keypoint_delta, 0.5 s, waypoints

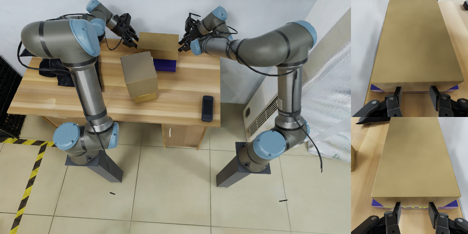R 49 957 933, -64 77 5, 8 0 100, 51. L -206 957 951, 64 77 -4, -6 -1 -100, 50. Camera 1065, 2 90 44, 100 -2 0

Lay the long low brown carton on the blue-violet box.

R498512499500500507500500497 L502512500500500504500500496
